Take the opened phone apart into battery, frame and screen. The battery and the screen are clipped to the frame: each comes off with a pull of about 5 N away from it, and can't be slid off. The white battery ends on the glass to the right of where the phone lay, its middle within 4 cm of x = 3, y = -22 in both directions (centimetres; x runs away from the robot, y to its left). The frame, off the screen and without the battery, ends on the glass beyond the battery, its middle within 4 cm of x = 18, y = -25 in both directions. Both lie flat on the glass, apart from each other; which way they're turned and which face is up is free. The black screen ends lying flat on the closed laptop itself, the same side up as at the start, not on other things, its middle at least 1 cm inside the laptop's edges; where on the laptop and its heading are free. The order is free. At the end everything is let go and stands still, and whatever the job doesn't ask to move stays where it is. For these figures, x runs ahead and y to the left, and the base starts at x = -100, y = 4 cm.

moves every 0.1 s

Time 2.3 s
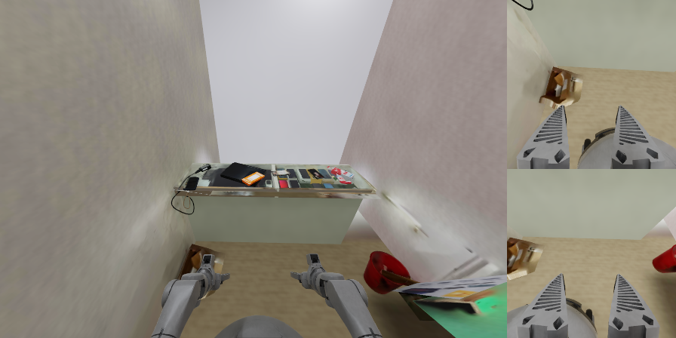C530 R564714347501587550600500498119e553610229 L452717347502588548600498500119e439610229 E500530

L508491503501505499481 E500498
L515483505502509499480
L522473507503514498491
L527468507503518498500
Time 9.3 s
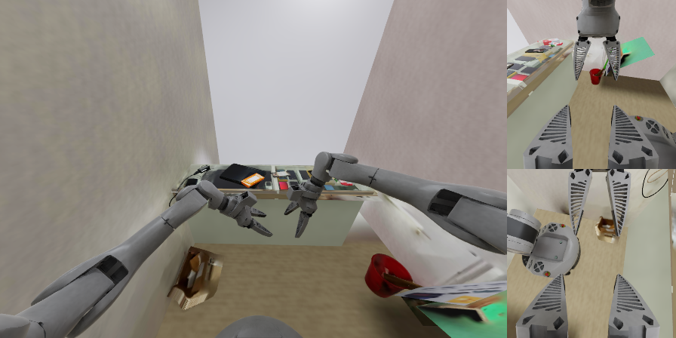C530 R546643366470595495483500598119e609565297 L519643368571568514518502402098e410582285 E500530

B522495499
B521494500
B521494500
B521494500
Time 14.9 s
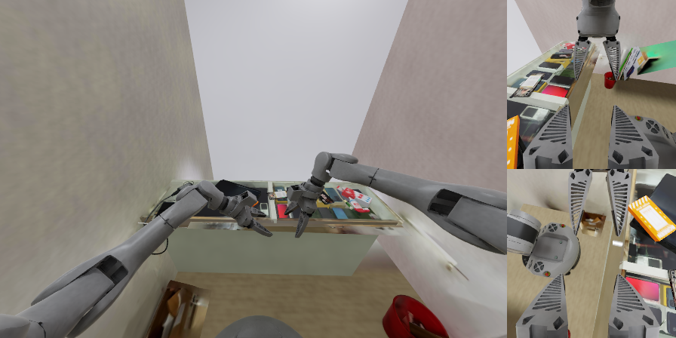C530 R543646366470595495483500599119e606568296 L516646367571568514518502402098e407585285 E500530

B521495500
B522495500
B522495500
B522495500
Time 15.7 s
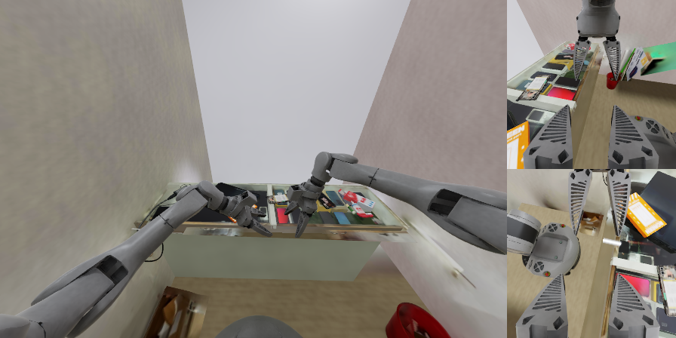C530 R545643367470595495483500599119e608564297 L518643368571568514518502402098e409582286 E500530

B521495500
B521495500
B522495500
B522495500
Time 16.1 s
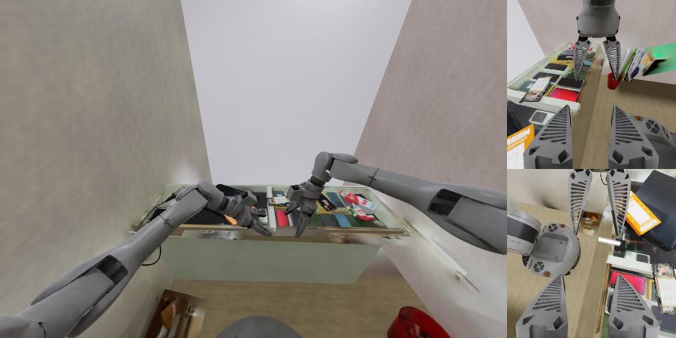C530 R545641366470595494483500599119e608563297 L518641368571568514518502402098e409580285 E500530

B522495500
B522495500
B521494500
B521494500
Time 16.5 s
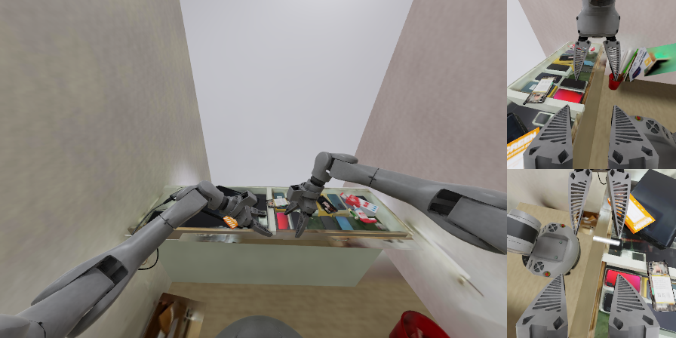C531 R543644370470595494482500598119e606566301 L516644371571568515519502402098e408583287 E500530

B521494500
B521494500
B522495500
B522495500
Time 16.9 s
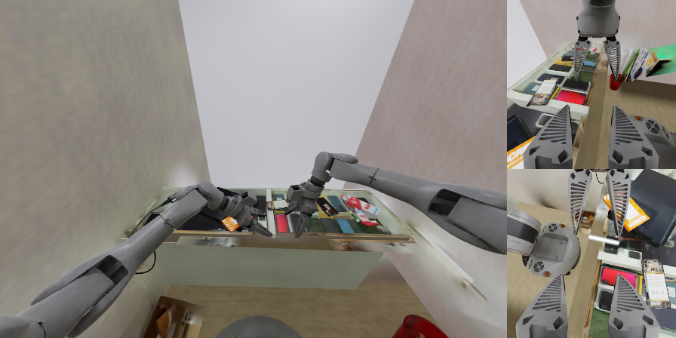C530 R542643364470595495483500599119e605564295 L515643366571568514518502402098e406582283 E500530

B522495500
B522495500
B522495500
B521494500
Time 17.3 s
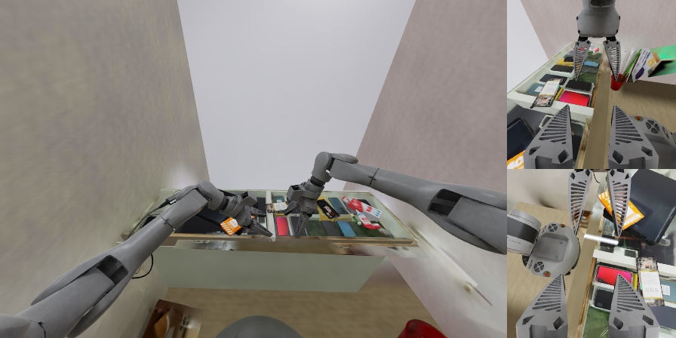C530 R545644363470595495483500599119e607565294 L518644365572568514517502402098e408583283 E500530

B521494500
B521494500
B521495500
B522495500
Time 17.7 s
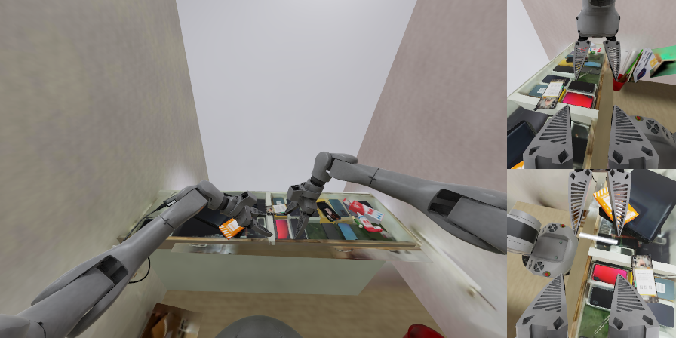C530 R545644367470595494482500598119e608565298 L518644368571568515518502402098e409583285 E500530

B522495500
B522495500
B522494500
B522494500
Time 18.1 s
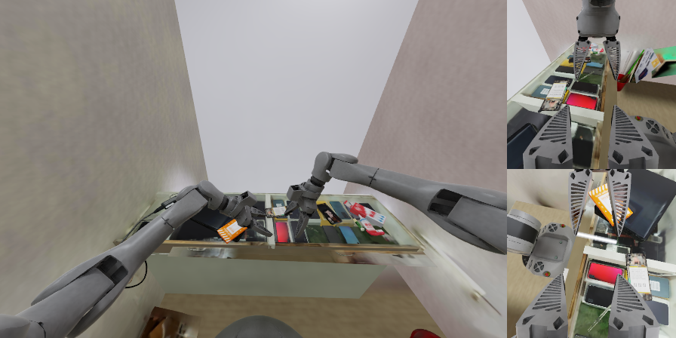C530 R545644362470595494482500598119e608565293 L518643364571568515519502402098e409583281 E500530

B521494500
B521495500
B521495500
B521495500
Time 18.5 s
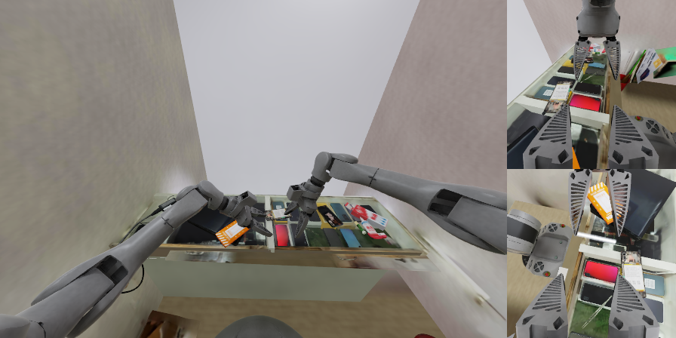C530 R547641372470595494483500598119e610563303 L520641373571568515518502402098e411580290 E500530

B522495500
B522495500
B522494500
B522494500
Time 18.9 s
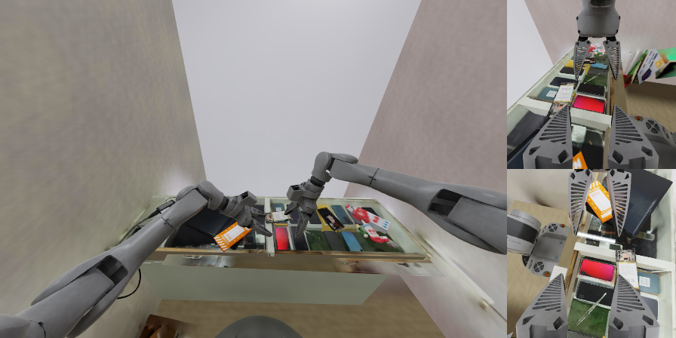C530 R546644367470595494483500599119e609566297 L519644368571568514518502402098e410583285 E500530

B521494500
B521494500
B521495500
B521495500
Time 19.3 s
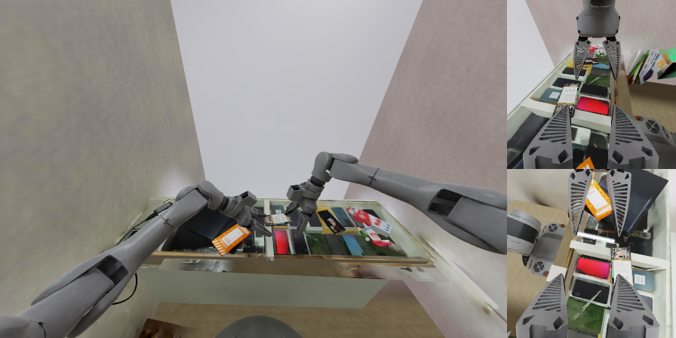C530 R543641366470595495483500599119e606563296 L516641367571568514518502402098e407580285 E500530

B522495500
B522495500
B522495500
B522494500
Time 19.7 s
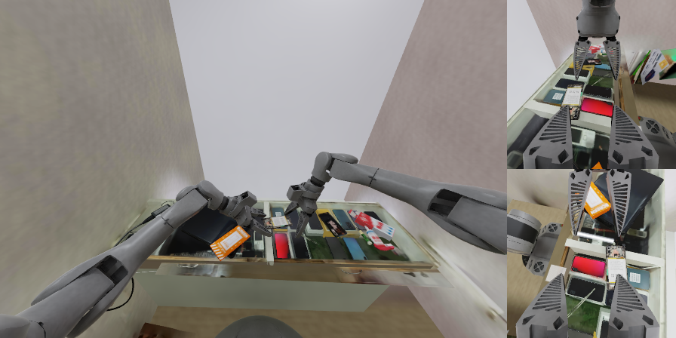C530 R547643367470595494483500598119e610564297 L520642368571568515518502402098e411581285 E500530

B522494500
B521494500
B521495500
B521495500
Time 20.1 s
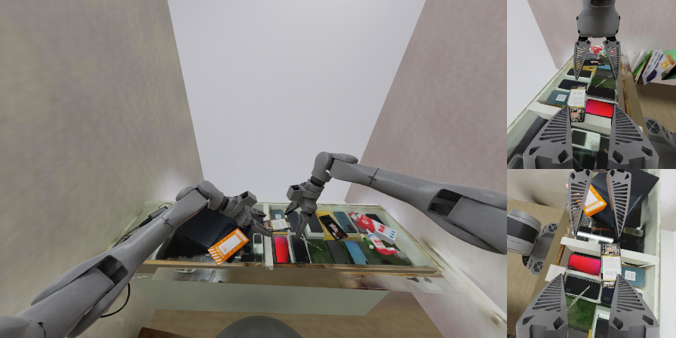C529 R544643367470595494482500598119e607564298 L517642369571568515518502402098e408581285 E500530

B521495500
B522495500
B522494500
B522494500
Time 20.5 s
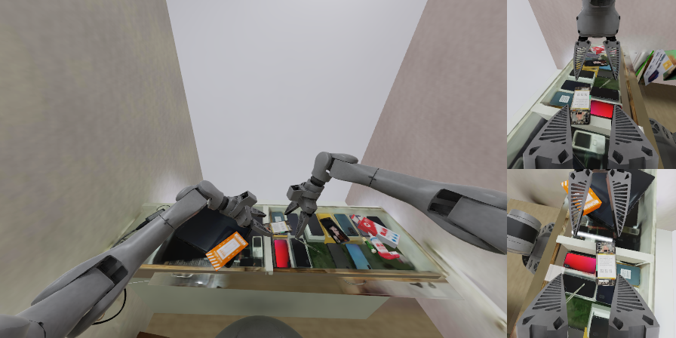C530 R546644366470595494482500598119e609565297 L519644367571568515519502402098e411583284 E500530

B517495500
B512497499
B507498500
hold
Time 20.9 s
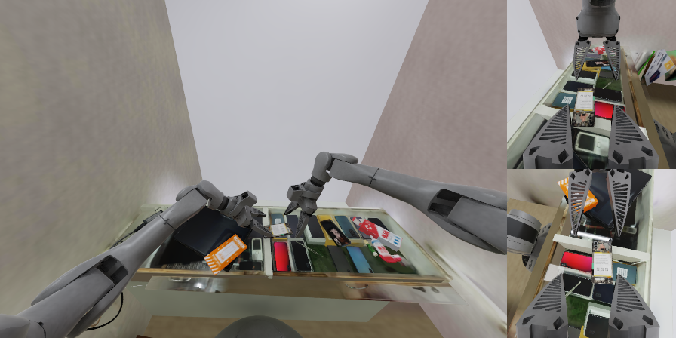C530 R546642368470595495483500599119e608564298 L519642369571568514518502402098e409581287 E500530

hold
hold
hold
R497504502501500498460 L501504502500500500486
R494508505501500497460 L503508505499500500486
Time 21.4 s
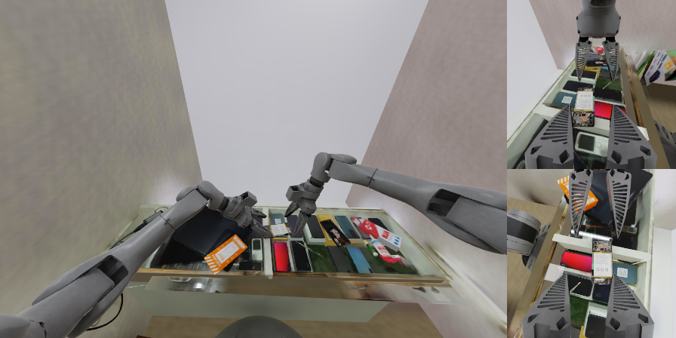C530 R545643368471596495483500599087e607563299 L519643369572569514518501402087e410581287 E500530

R492510508501500496464 L504511507500500500493
R493510509501501496488e492490512 L504511509
R492509509501501496495e494486513 L503511508
R495499512502501498500 L502507506e500495506
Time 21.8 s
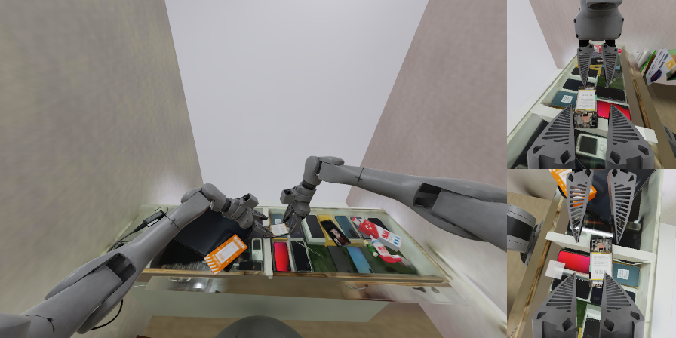C530 R542648370477597495483501599062e604561303 L521648372572568513517501402083e412581289 E500530

R494500510502500498500 L502506506e500494507
R495505506 L500506508
R495506507501500497500e494489510 L501507507
R496507506501501497500e495486510 L503506505
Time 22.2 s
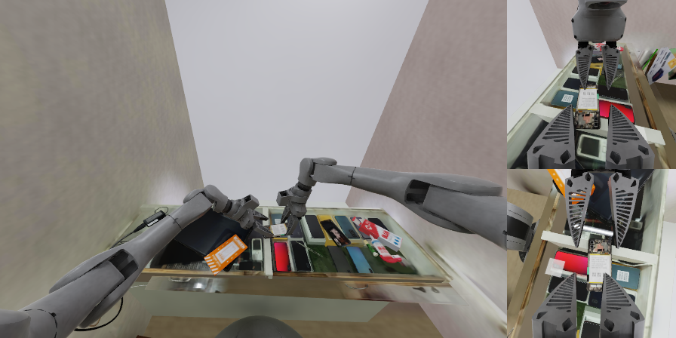C530 R540651371480598495483501599062e601560305 L521650373572569513517501402083e413580291 E500530

R495498511502501498500 L502505505
R496500508 L501505505
R496504505501500498500 L501505504
R497505504e495491507 L501505504
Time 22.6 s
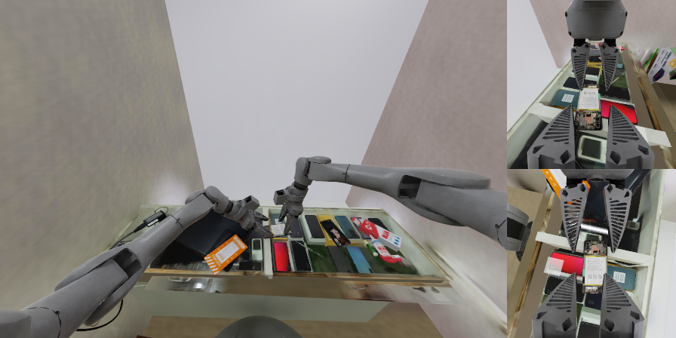C530 R538652373482598496483501599062e599558308 L522653375572568513517501402083e414581292 E500530

R498504504501500498500e496488507 L501505504
R497498508 L501504504
R496499506501501499500 L501504503e500496504
R498502503 L501503503e500496504
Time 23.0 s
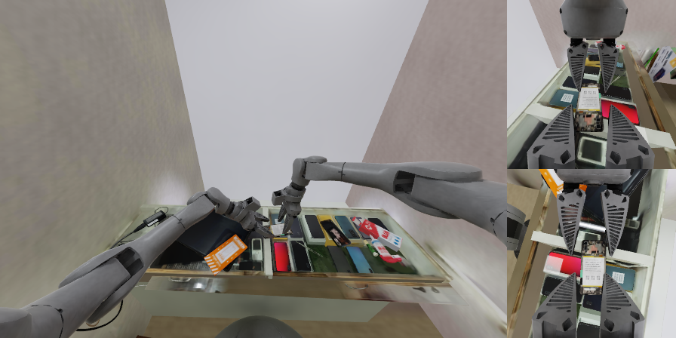C530 R537653374484599498483500599062e598555310 L523655375572569513517501402083e415580293 E500530

R498503503 L498502504
R499503502500500499500e496491505 L499502503
R499503501e497489506 L500502502
R497496507 L501501502
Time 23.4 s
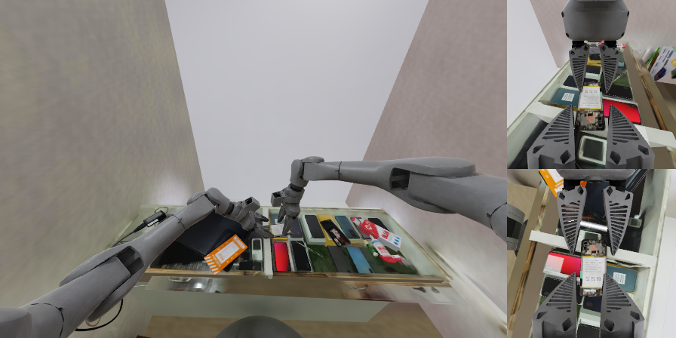C530 R537654375485599497484500599062e596553311 L522655376572569514517501402083e415580293 E500530

R497498505501500499500 L501501502
R498502501 L501502502
R499502502 L500502502
R500502503 L500502502
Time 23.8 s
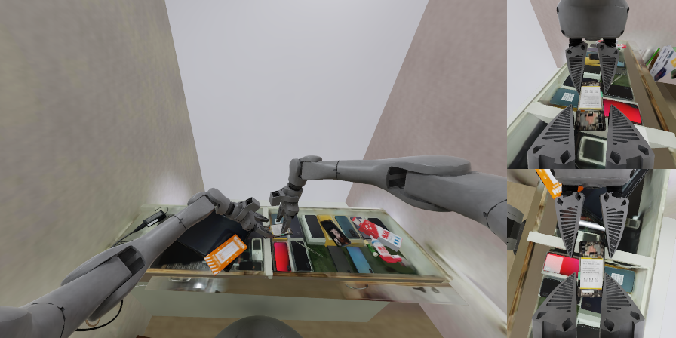C530 R536654376486599498483500599062e595553312 L523656376572568514517501402083e416580293 E500530

R500503502501501499500e498492504 L500503501
R499503501e498491504 L500503501
R498498505 L500503501
R498499504500500499500 L500503501
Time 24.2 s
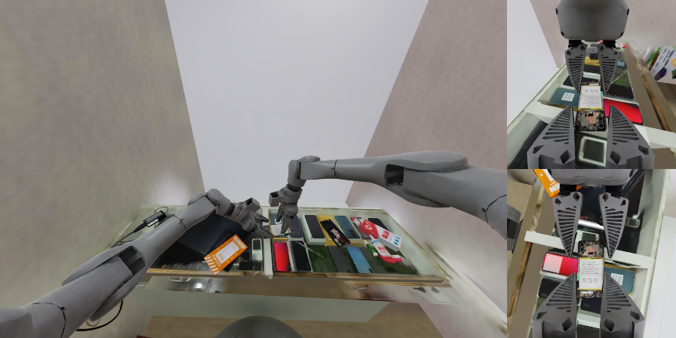C530 R535655376487599498484499599062e594551313 L523657376572568514517501402083e416580294 E500530

R499502502 L500503501
L499503501
L499502501
hold
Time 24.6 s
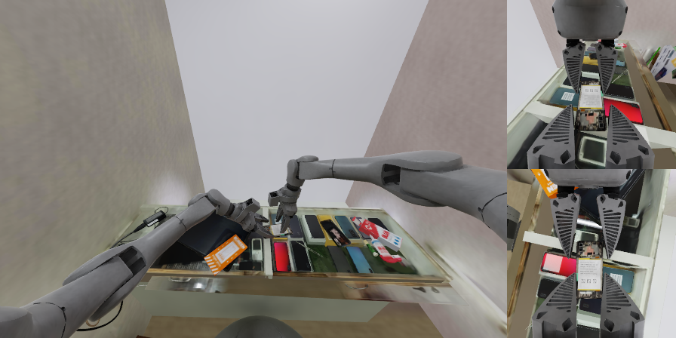C530 R535655377487599498484500599062e593551313 L523657376572568514518501402083e416580294 E500530

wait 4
L500501500
L500502500
L500503500
L500503500
L500503500
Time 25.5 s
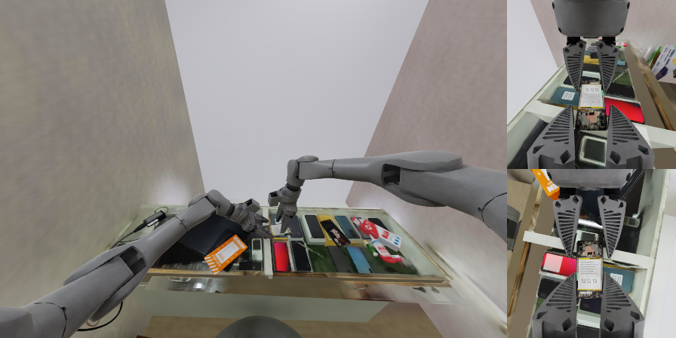C530 R535655377487599498484500599062e593551313 L523658377572568514518502402083e416580294 E500530

L499503500
L499503500
L500503500
L500503500
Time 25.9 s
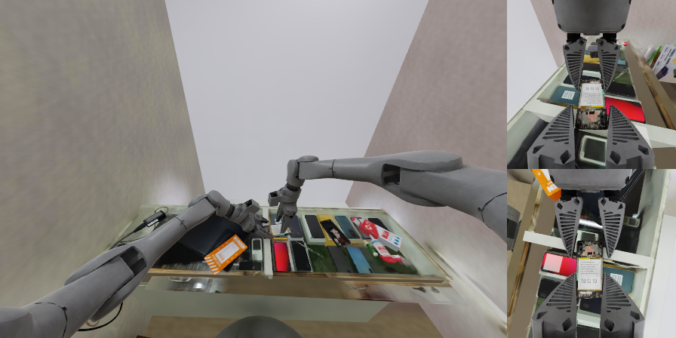C530 R535655377487599498484500599062e593551313 L522659377572568514518502402083e417581294 E500530

L500502500
L500502500
L500503500
L500503500
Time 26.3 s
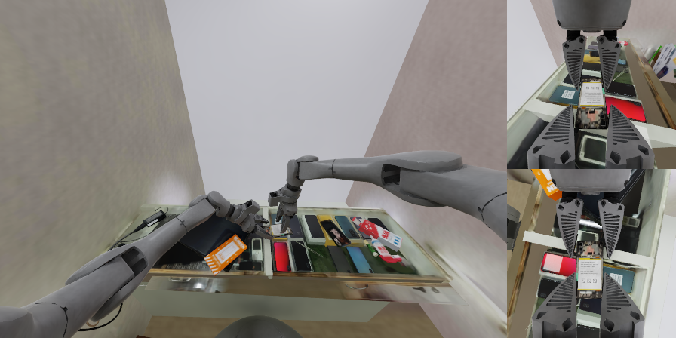C530 R535655377487599498484500599062e593551313 L522660377572568514518502402083e417581294 E500530

L500503500
L500503500
L500503499
L500503499
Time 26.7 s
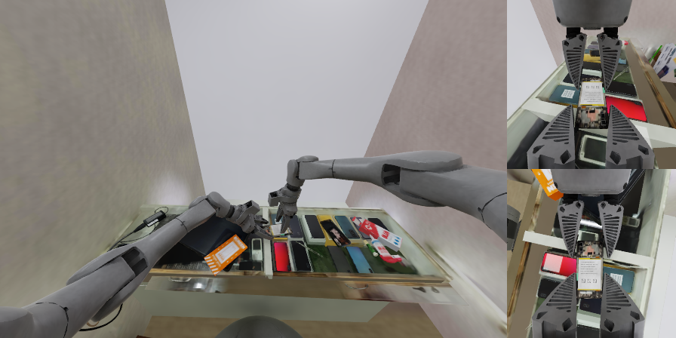C530 R535655376487599498484500599062e593551313 L522661377572568514518502402083e417581294 E500530

L500503499
L500503500
L500503499
L500500500
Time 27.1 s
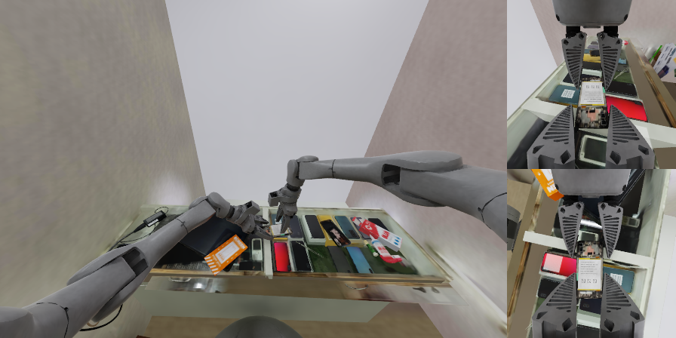C530 R535655377487599498484500599062e593551313 L522661377572568514517502402084e418581294 E500530

hold
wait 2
L500500499500500500460
L500500498499501500460
L500501498499500500460
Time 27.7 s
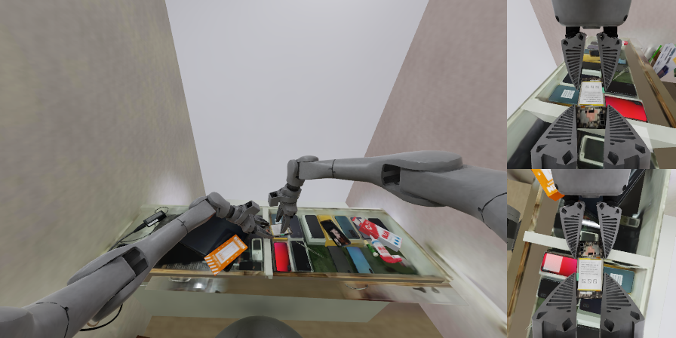C530 R535655377487599498484500599062e593551313 L523661377572568514517502401069e418581294 E500530

L500501498499500500460
L500501499500500500460
hold
R500501500
R500502500
R500503500
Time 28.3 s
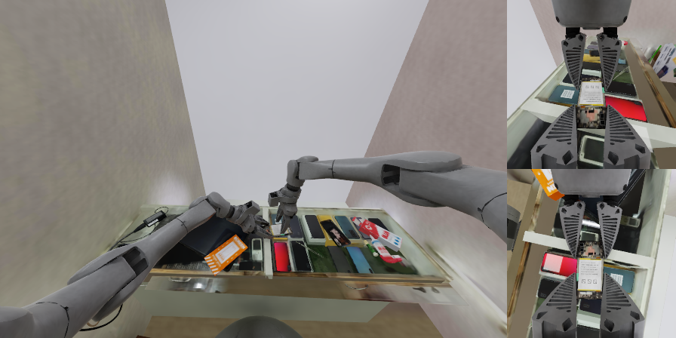C530 R535656376487599498484500599062e593551313 L523661377572568514517502401069e418581294 E500530

R500502500
R500502500
R500503501
R500503501
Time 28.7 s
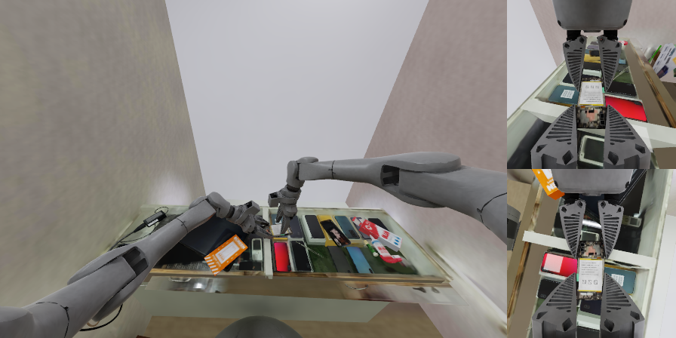C530 R535656376487599498484500599062e593551313 L523661377572568514517502401069e418581294 E500530

R500502501e500494502
R500502502e500494502
R499498506
R499499504
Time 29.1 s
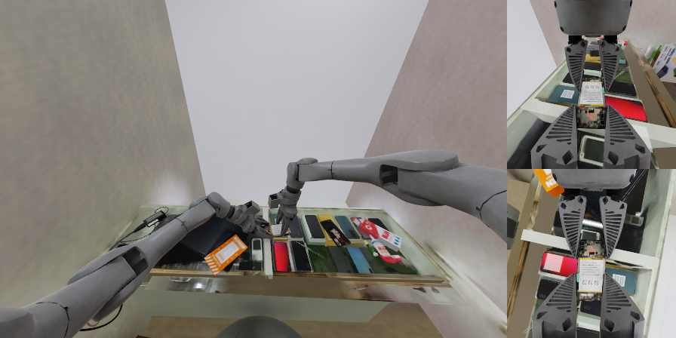C530 R536658376488599498484500599062e593551314 L523661377572568514517502401069e418581294 E500530

R499500502
R499500502
R499501502
R499502501
R499502501
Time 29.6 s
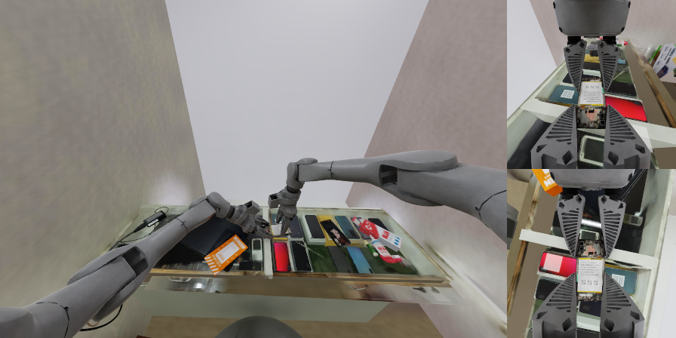C530 R535658376488599498484500599062e592551314 L523661377572568514517502401069e418581294 E500530

R500502501
R500502500
R499503500
R499503500
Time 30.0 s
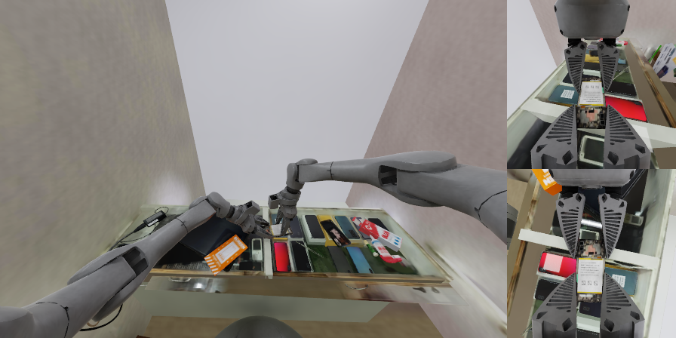C530 R535659376487599498484500599062e592551314 L523661377572568514517502401069e418581294 E500530

R500502501e500496501
R500502501e500495501
R500500500
hold
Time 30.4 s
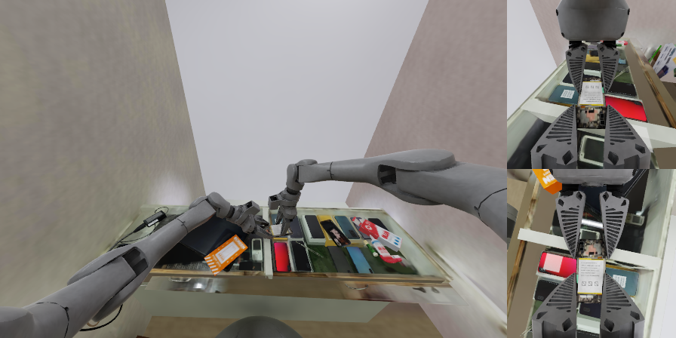C530 R535660376487599498484500599062e592550314 L523661377572568514517502401068e418581294 E500530

R500499500
R501498500
R501497500
R501498501
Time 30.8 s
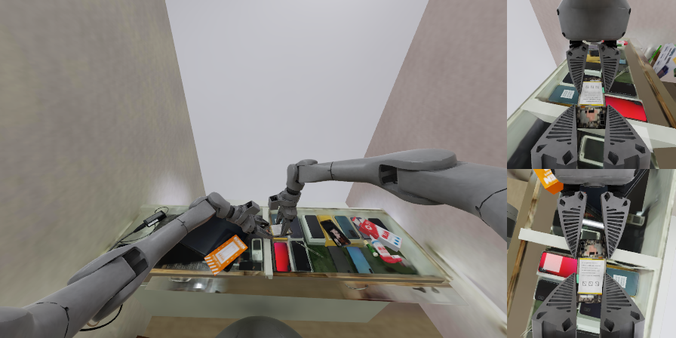C530 R535660376487599498483500599062e593550314 L523661377572568514517502401068e418581294 E500530

R501498501
R501498501
R500498503500501500491
R500498504500501500491
R500499503500501500483
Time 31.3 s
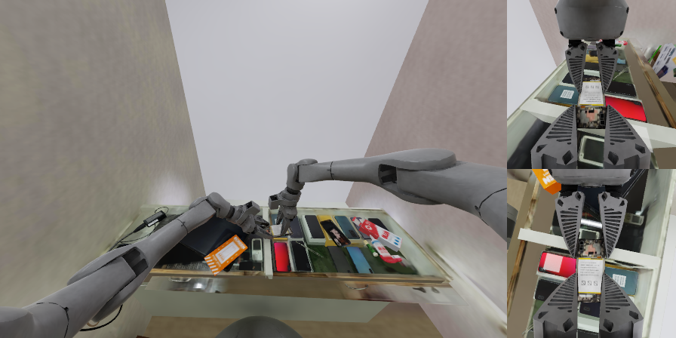C530 R536659376487599498484500599056e592550314 L523661377572568514517502401068e418581294 E500530

R499499502500501500483
R499499502500500500483
R499499502500500500491
R499499502500500501491
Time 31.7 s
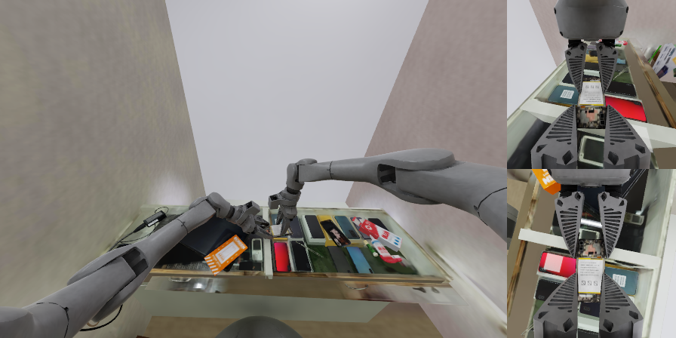C530 R536659376488599498484500599055e592550314 L523661377572568514517502401068e418581294 E500530

R500500502500500501491
hold
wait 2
R500498501
R500496501
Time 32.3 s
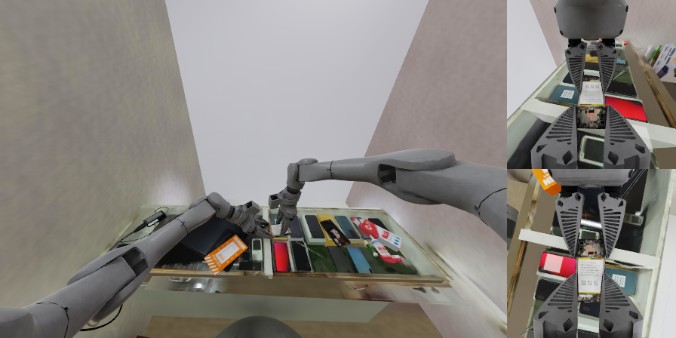C530 R536659376487599497484500599055e592550314 L523661377572568514517502401068e418581294 E500530

R500493501
R500490501
R502490497
R504491491
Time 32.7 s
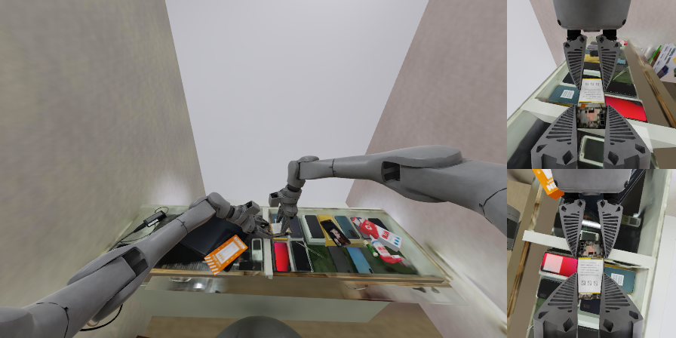C530 R536656376487599498484500599055e594548314 L523661377572568514517502401068e418581294 E500530

R506492488500503499490
R507494488500506499490
R507496487500506500490
R507498487500508500490
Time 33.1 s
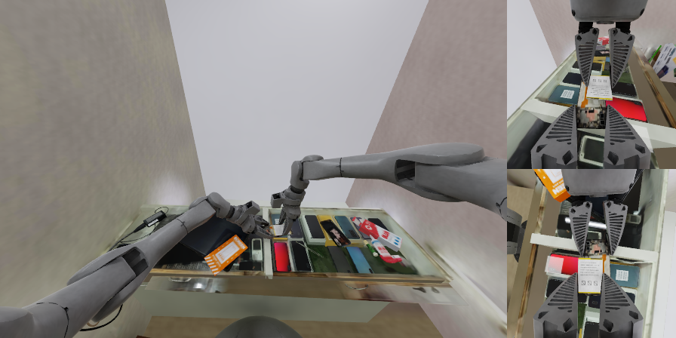C530 R538654371487599499492500600055e599546312 L523661377572568514517502401068e418581294 E500530

R508500486500511500490
R508501486500512500490
R506503489499507500490
R506504487499507499490
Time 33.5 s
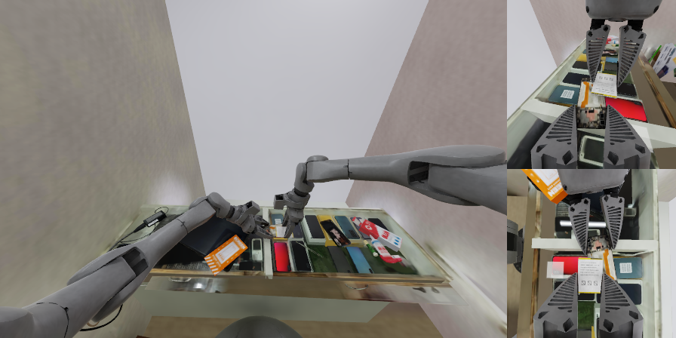C530 R540653368487599502505499600055e603546309 L523661377572568514517502401068e418581294 E500530

R505503485499510500490
R507504482499512500490
R507505488499508499490
R507506486499507499490
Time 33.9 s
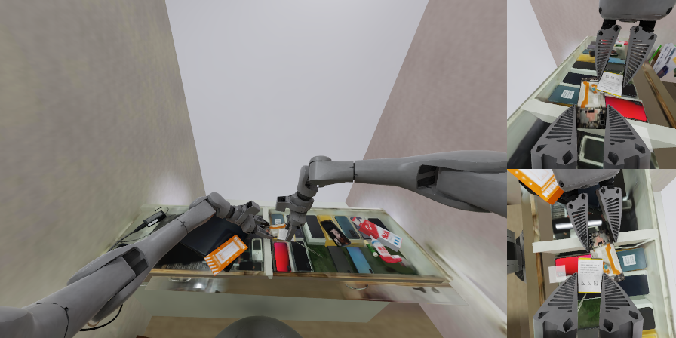C530 R541653364487599504518499598055e606548307 L523661377572568514517502401068e418581294 E500530

R505504485499510500490
R508505481498512500490
R506506486498507499490
R506506485499507499490
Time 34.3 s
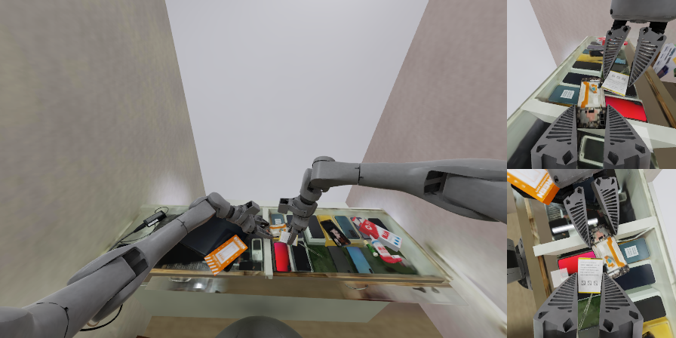C530 R543654360488599505531499595055e608551304 L523661377572568514517502401068e418581294 E500530

R505504485500510500490
R509507480498511500490e508505492
R507508483498507499490e506497496
R506502492500506499490
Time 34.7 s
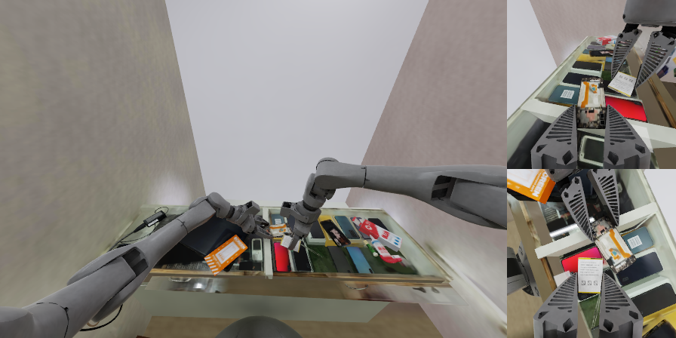C530 R544655355488599506543499590055e610554302 L523661377572568514517502401068e418581294 E500530

R505500493500507500490
R506504487499508500490
R506506485499508500490
R505506487499505499490e506493498
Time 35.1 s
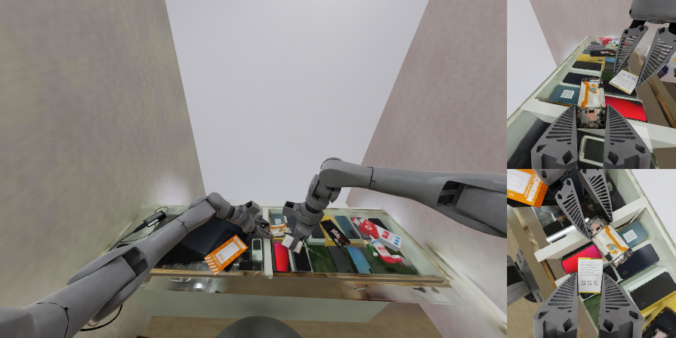C530 R546656351489599507552499585055e611556299 L523661377572568514517502401068e418581294 E500530

R505507488498504499490e506487500
R501497503501504501490
R502500501501504501490
R502504494
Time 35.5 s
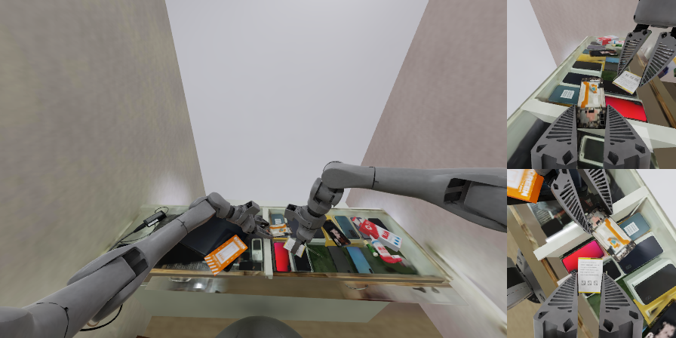C530 R547656350490599508557499582055e613553299 L523661377572568514517502401068e418581294 E500530

R501504493500502500490e504490500
R500504493500503500490e504487501
R499497503501503500490
R500499502
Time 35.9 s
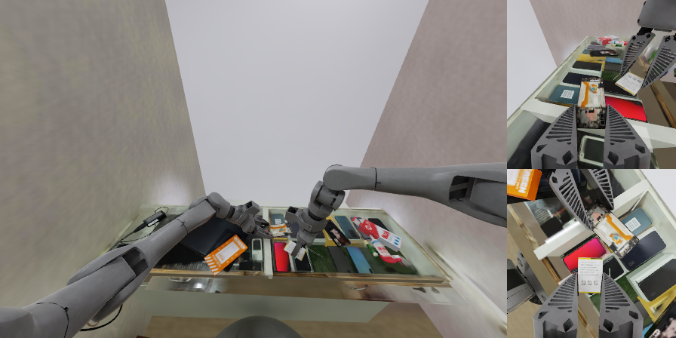C530 R548657348490599508560499580055e614550299 L523661377572568514517502401068e418581294 E500530

R501501498
R500502498
R500503498e502490501
R500504497e503489502
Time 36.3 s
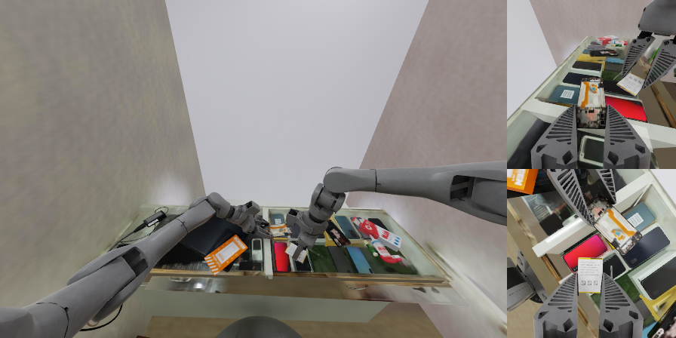C530 R549659346491599507560500580055e615549299 L523661377572568514517502401068e418581294 E500530

R497498503
R497500501501501501490
R498503497
R500504496
